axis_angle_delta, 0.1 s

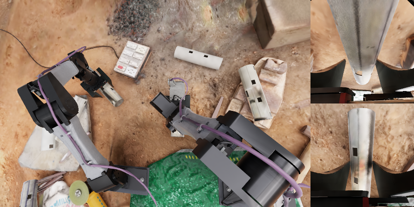R 293 27 53, 51 -1 -86, 1 -100 2, 60. L 402 423 36, 4 5 -100, 74 -68 -1, 81. Camera 153 -4 742, 24 19 -95, 5 -98 -19

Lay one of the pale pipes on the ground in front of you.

right position: -1.1 -0.9 -2.2; rotation: -0.32 0.92 0.22 4.5; gripper: 7.0
left position: -0.3 -0.7 -0.4; rotation: -0.79 -0.10 -0.60 0.8; gripper: 4.1
